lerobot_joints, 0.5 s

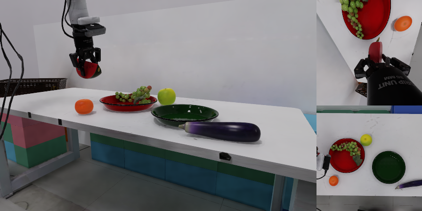R joints 82 53 124 -107 -57 -83 -34, 395 293 148, 17 24 -96, -94 -26 -24, 56. Camera 99 -639 203, 57 79 -22, 81 -59 0
{"j1.pos": 81.7, "j2.pos": 52.5, "j3.pos": 123.7, "j4.pos": -106.8, "j5.pos": -56.8, "j6.pos": -83.5, "j7.pos": -34.0, "grip.pos": 67}

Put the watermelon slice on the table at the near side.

{"j1.pos": 96.7, "j2.pos": 40.7, "j3.pos": 109.1, "j4.pos": -121.5, "j5.pos": -52.1, "j6.pos": -80.1, "j7.pos": -37.7, "grip.pos": 19}
